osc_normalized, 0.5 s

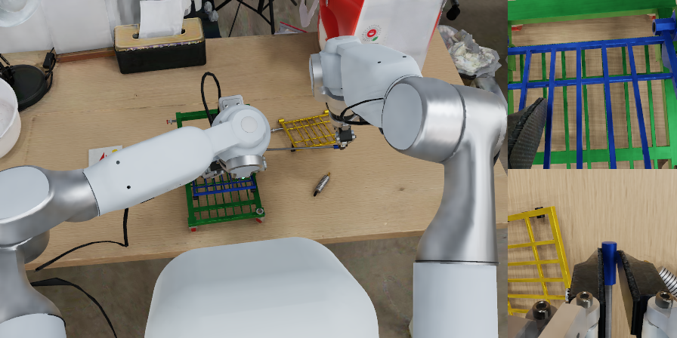R 673 -279 80, 19 -15 -97, -98 6 -20, 8. L 618 -29 89, 44 3 -90, 4 -100 -1, 80. Camera -122 22 1037, 62 -8 -78, -13 -99 0

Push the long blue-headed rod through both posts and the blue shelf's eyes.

[-0.008, 0.081, -0.003, -0.050, 0.039, 0.103, 1.00, 0.000, 0.000, 0.000, 0.000, 0.000, 0.000, 0.19]
